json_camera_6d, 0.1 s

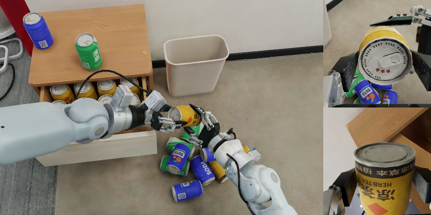R 80 21 903, -59 -60 55, -38 80 47, 65. L 54 25 870, 78 0 63, 50 61 -61, 66. Camera 1193, 0 -51 -86
{"right": {"position": [0.080, 0.021, 0.903], "rotation": [0.717, -0.070, 0.693, -0.377, 0.798, 0.471], "gripper": 0.065}, "left": {"position": [0.054, 0.025, 0.870], "rotation": [0.381, -0.791, -0.478, 0.498, 0.612, -0.614], "gripper": 0.066}}

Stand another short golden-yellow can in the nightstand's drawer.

{"right": {"position": [0.080, 0.021, 0.903], "rotation": [0.717, -0.070, 0.693, -0.377, 0.798, 0.471], "gripper": 0.024}, "left": {"position": [0.054, 0.025, 0.870], "rotation": [0.381, -0.791, -0.478, 0.498, 0.612, -0.614], "gripper": 0.025}}
